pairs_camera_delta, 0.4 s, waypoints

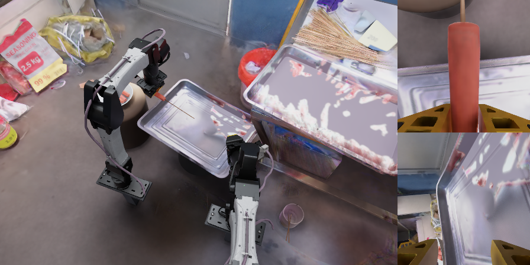R 123 38 973, -13 -54 83, 16 82 55, 35. L -183 -164 1076, -8 42 90, 62 -69 38, 17. Camera 1208, 0 -56 -83

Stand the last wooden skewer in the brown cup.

R: position x=-118 y=-75 z=+26 rotation rx=+13.7 ry=-17.6 rz=+6.1 grip=-1 | L: position x=-1 y=-1 z=+0 rotation rx=+0.3 ry=-0.3 rz=+0.1 grip=-5
